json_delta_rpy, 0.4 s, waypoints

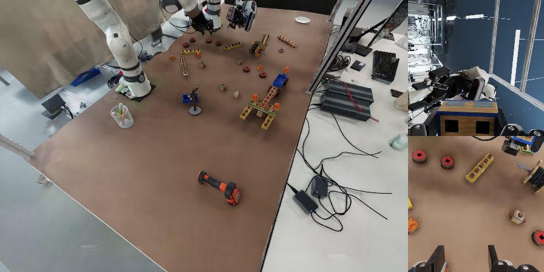R 262 -77 245, 15 55 -82, 97 9 24, 54. L 332 124 294, -14 -87 47, 7 46 89, 64. Camera 821 -1087 765, -29 48 -83, 87 49 -2

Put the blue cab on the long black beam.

{"right": {"position": {"x": 34.2, "y": 70.9, "z": 68.0}, "rotation": {"roll": 18.8, "pitch": 7.1, "yaw": -5.0}}, "left": {"position": {"x": 0.5, "y": 3.5, "z": -0.2}, "rotation": {"roll": -0.8, "pitch": 0.5, "yaw": 0.1}, "grip": 0.27}}
